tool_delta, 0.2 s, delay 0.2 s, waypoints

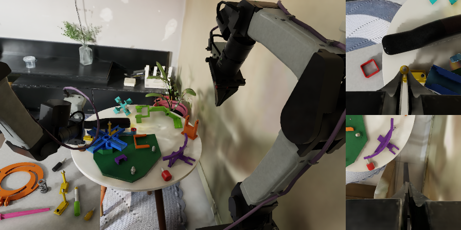R 161 322 586, -9 91 41, 98 0 22, 1. L -252 530 654, 10 35 93, 99 1 -11, 6. Camera 560, 6 55 83, 99 -11 0

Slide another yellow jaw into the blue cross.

R500500500501500501501 L527500488500500499494
